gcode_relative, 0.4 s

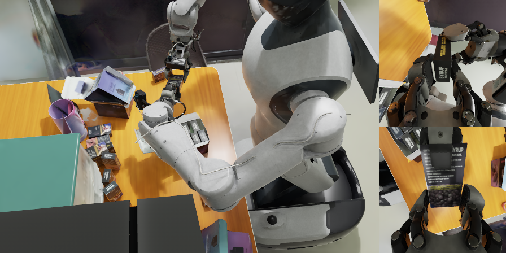R 331 -196 203, 16 50 -85, 95 -30 1, 59. L 345 -139 223, -27 -88 -39, -7 -39 92, 27. Camera 353 634 1155, -4 -54 -84, -99 10 -1

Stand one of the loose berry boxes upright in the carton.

T1 G91 G1 X0.3 Y0.4 Z0.1 A-0.2 B0.4 C0.1 S81.8
T2 G91 G1 X-0.7 Y-0.2 Z0.5 A0.0 B-0.1 C-0.1 S0.0
